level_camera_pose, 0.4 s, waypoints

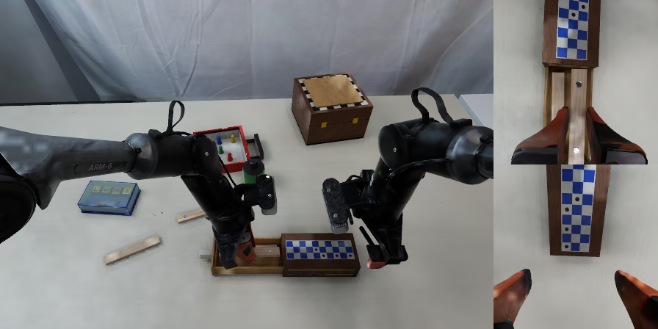R 194 503 294, 0 100 0, 0 0 100, 91. L -11 537 289, 36 92 -18, -1 -19 -98, 18. Camera 592, -2 73 68, 100 3 0
R549626324500600500500500600091 L497634322536592482499481402018

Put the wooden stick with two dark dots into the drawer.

R549626324500600500500500600092 L498638322536592482499481402000
